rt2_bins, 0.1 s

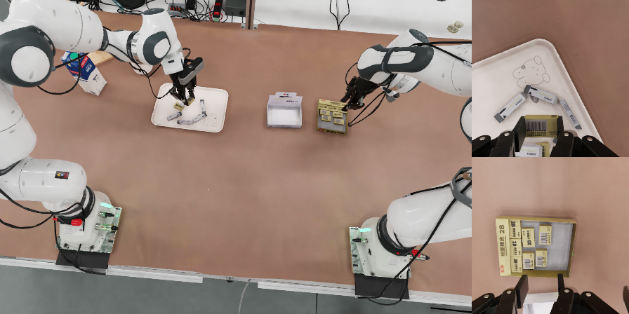R 479 -394 130, -6 26 -96, -100 -1 6, 41. L 458 221 106, -26 -21 -94, -88 46 13, 39. Camera -210 -8 1085, 41 2 -91, 9 -100 2

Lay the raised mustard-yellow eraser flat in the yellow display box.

0 130 139 138 141 127 133 132 131 123 136 122 137 135 254
